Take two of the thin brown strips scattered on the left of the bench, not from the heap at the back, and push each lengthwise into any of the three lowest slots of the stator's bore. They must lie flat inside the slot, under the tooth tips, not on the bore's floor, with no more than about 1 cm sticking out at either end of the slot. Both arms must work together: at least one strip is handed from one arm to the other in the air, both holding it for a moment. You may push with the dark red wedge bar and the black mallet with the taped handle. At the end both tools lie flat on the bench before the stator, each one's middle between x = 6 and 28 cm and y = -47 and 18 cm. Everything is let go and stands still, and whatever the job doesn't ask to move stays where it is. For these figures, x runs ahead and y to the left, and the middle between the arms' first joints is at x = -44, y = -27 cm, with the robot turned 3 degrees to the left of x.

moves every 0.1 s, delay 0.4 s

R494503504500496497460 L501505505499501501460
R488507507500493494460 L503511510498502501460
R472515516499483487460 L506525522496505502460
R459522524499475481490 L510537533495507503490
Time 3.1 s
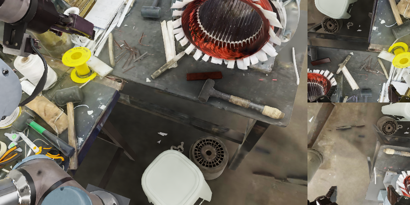C560 R611588288518587545406502533087 L438590351514587547405499532087

R442531534498465474460 L513552546492510505460
R428538542498458468461 L516564557491512506460
R419543547498452463473 L518572564489513507467
R412546550498449461473 L519578568489514507467
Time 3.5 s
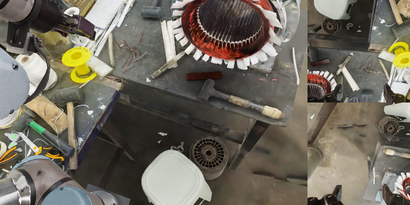C560 R607590291520586547403508525059 L439594355514588544406498534059

R409547551498447460486 L519580570488515508477
R407549552498446459500 L519580572488515508491
R406549552498446459500 L519581572488515508500
R406549552498446459500 L519581573488515508500
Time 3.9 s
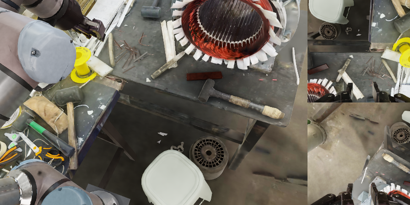C560 R591599301525581553407535490021 L443609368513592536410496544023

R407549551497448458500 L520582573488515507500
R408550551497450457500 L520582573488515507500
R410550551497454454500 L520582573488515507500
R412551551497456453500 L520582572488515508500
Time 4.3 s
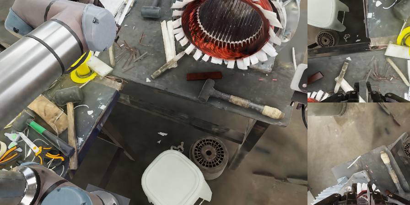C560 R572609313525575561432559456020 L448626383511596526416495554014

R415551551498459451500 L519582571488515508500
R416552551498461450500 L519582569488515508500
R417550552499462450500 L516579560490513507500
R418551552499463449500 L514576552491511505500
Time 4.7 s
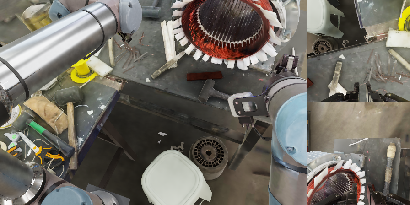C560 R550621326523568570480573435020 L453645400508599515424496564014

R418551552499464449500 L510568538494508504500
R419551552500464449500 L506561526496505503500
R419552552500464449500 L503547516497503502500
R419552553500464449500 L501536509
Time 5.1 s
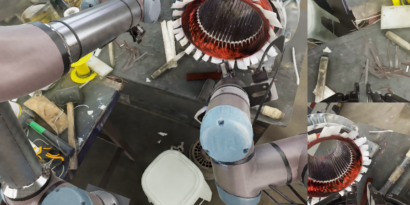C560 R528634340525558577539567437020 L458666418502600504433499574014

R424549549499466453500 L500523505
R429545545499469456500 L500514503
R443537536499475464500 L500508502
R455529529500480472500 L500504501
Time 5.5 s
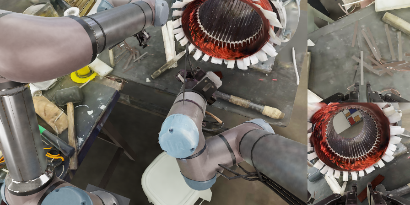C560 R509646353522548585580541455020 L459680424500600500436500577014

R471519519500487481500
R482512512500492489500
R490507506500496494500
R495503503500498497500
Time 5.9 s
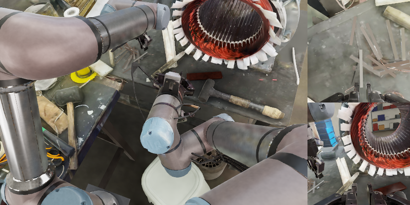C560 R493656364517542589597510477020 L459684425499600499437500577014

R497502501
R498501501
hold
hold
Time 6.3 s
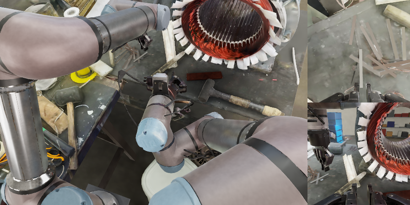C560 R489659366515541590599500484020 L459684425499600499437500577014

hold
L499503499
L499508498501498500500
L499515497
L499520497501497500500
L499520497
L500520497
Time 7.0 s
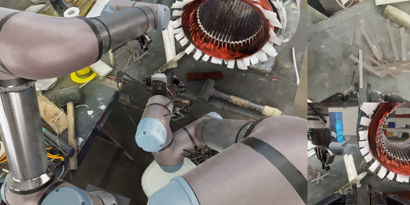C560 R488660367515541590599500484020 L459684425499600499436500577014

L500517498
L500513499
L501510499
L501507499
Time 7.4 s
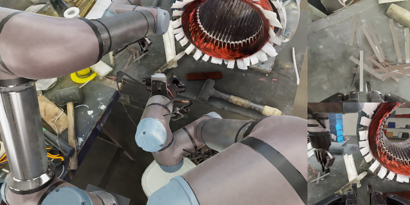C560 R488660367515541590599500484020 L459688424499600500435499576014

L501505500
L501504500
L501504500
L501503500
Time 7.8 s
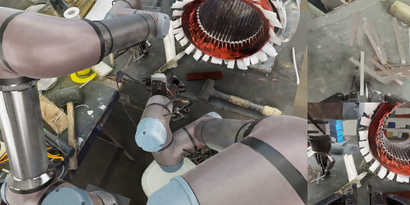C560 R488660367515541590599500484020 L459690424499600500434499575014

L501503500
L501503500
L501503500
L501503500
L501502500
L501502499
L501502499
L501502499
L500502499
L500500499
L500499499499501500500
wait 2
L500499499499500500492
L500499499500500500492
L500499500500500500492
hold
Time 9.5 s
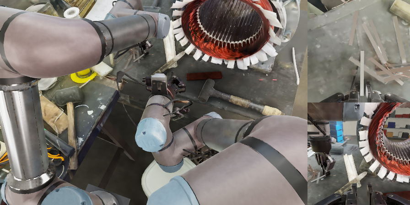C560 R488660367515541590599500484020 L459690424499600500435499576014

L500497500
L500495500
L500486500500500500494
L500476500500500499494
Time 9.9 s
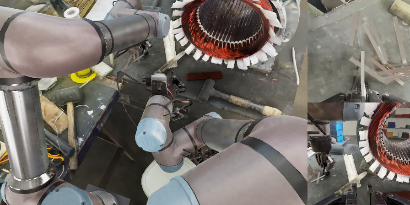C560 R488660367515541590599500484020 L459690424499600500435500576006

L505460497500500499494
L508448493
L519441481501497500495
L529437471501494500495
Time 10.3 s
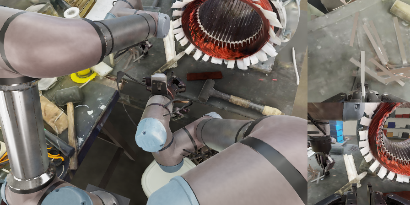C560 R488660367515541590599500484020 L459690423499600499435500576006

L541443458501484500495
L549451448501475500495
L556461440500466500495
L560469435500459500495
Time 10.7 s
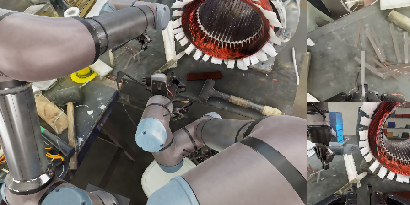C560 R488660367515541590599500484020 L461680422500600499434500576005

L561474433500455500495
L561478433500454500495
L551482443501460500495
L542486453501467500495
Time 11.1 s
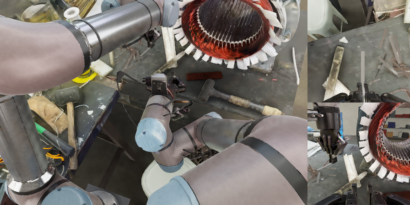C560 R488660367515541590599500484020 L472668410499600500422500563005

L528490468501478500495
L517493480500487500495
L509495490500493500495
L504497495500497500495
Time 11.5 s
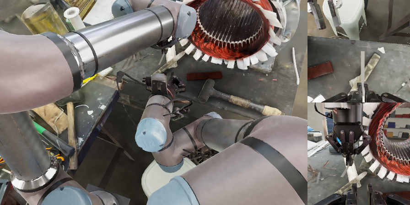C560 R488660367515541590599500484020 L487662394499600499404499527005

L502497497
L501498499
L501498499
L500498499
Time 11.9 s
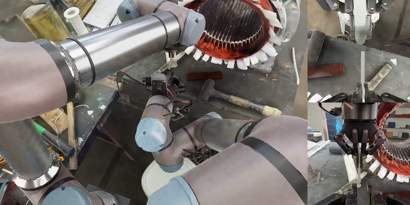C560 R488660367515541590599500484020 L491661389499600499401499517005

L500498499
L500498499
L500498499
L500498500
L500498500
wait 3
R500500504
R501501508
R501503516
R502505524
R503507526
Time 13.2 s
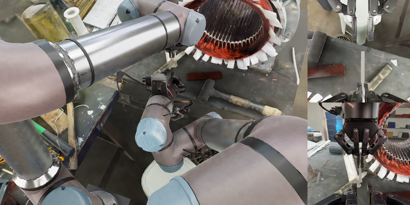C560 R488659367515541590599500484020 L491660389499600500401499516005

R503506526
R503505522
R503504518
R502503513499500500480
R501503509499500500480
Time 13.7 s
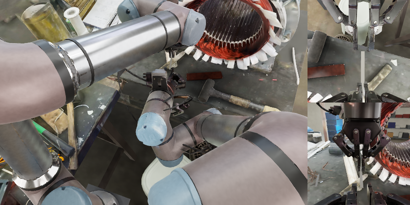C560 R488660371515541590599500484020 L491660389499600500401499516005

R501503505499500500480
R500503503
R500502502499500500493
R500502501500500500495
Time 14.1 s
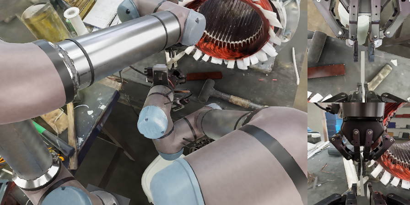C560 R489660376515541590599500484020 L491660389499600500401499516005

R500502501500500500495
R500502501500500500495
R500502501
R500502501
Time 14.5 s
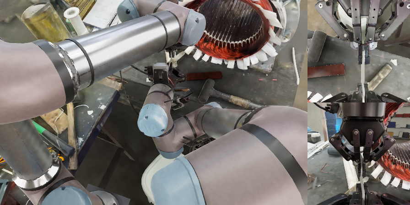C560 R489660377515541590599500484005 L491660389499600500401499516005

R500502501
R500502501
R500502501
R500502501
R500502501
R500502501
R500502501
R500502501
R500502501
R500502501 L501500499500500500514
R500502501 L501500499500500500509
R500502500 L501500499500500500509
R500502500 L501500499500500500509
R501502500
R501502500
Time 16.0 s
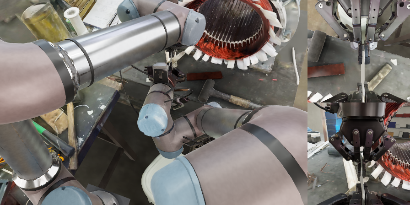C560 R489660377515541590599500484005 L491660389499600500401499516005

R501502500
R501502500
R501502500
R500503500
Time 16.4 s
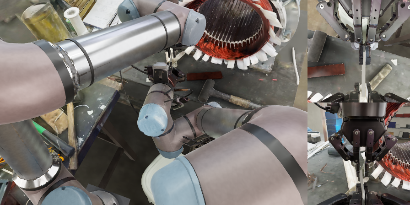C560 R489660377515541590599500484005 L492660389499600500401499516014

R500503500
R500502500
hold
L500498500
L500496500
L495490504
L491484508
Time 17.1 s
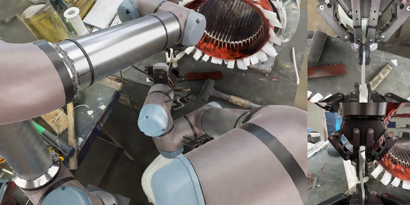C560 R489661377515541590599500484005 L492660389499600500401499516014

R510501499500502500495 L475485518
R519502499500504500495 L459487527
R540503498500508501495 L442495536500501500500
R557503497500512501495 L430502543500503500500
R572503496500515501495 L421512547500509500500
R582503495501517502495 L417519550499515500500
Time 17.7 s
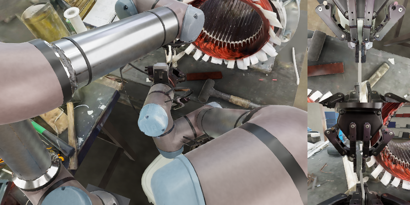C560 R490661377515541590599500484005 L489658391499600500401499516014

R585504497501517501495 L414525552500521500500
R585505499501517502495 L413529553500526500500
R575508510501514501495 L413532553500529500500
R565510520501512501495 L413533554500531500500
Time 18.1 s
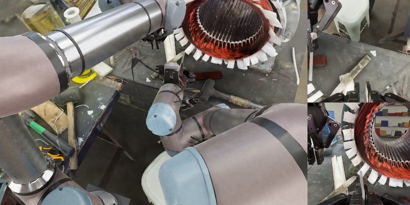C560 R504663376524542588597500474005 L472658401499600500402499520014

R551513530501508501495 L421536549500529500500
R540516538500505500495 L428539544499526500500
R529514538 L446543532499519500500
R522513536 L462546522499513500500
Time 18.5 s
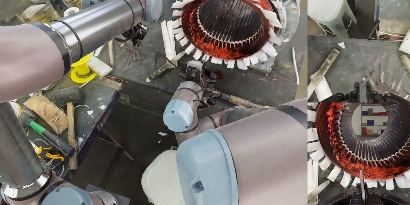C560 R523664377534542584592502461005 L451664414500600500409500541014

R515510528 L477542513500508500500
R511507521 L487536507500504500500
R507504514 L493526504
R504502508 L496517501
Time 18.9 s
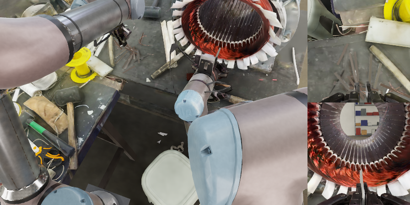C560 R532667384538542583591502458005 L437672423500600500418500557014

R502501505 L498510500
R501501503 L499506500
R500500502 L499504500
L499503500
